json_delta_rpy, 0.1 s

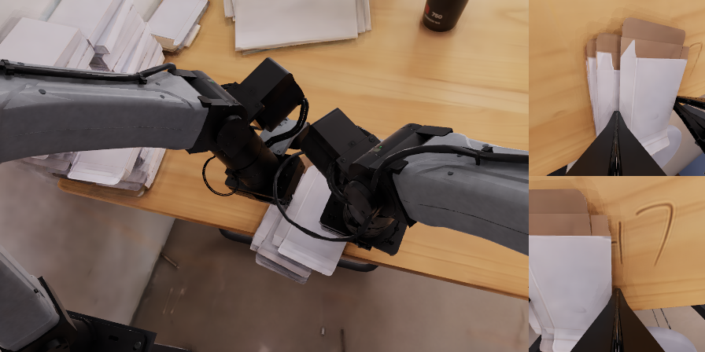R 241 -48 14, 12 4 -99, -23 -97 -6, 0. L 270 64 23, 2 -35 -94, -22 -92 34, 0. Camera 40 -10 558, 43 19 -88, 23 -97 -10

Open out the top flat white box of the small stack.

{"right": {"position": {"x": 0.2, "y": 1.0, "z": 1.0}}, "left": {"position": {"x": 0.1, "y": 0.9, "z": -0.7}}}
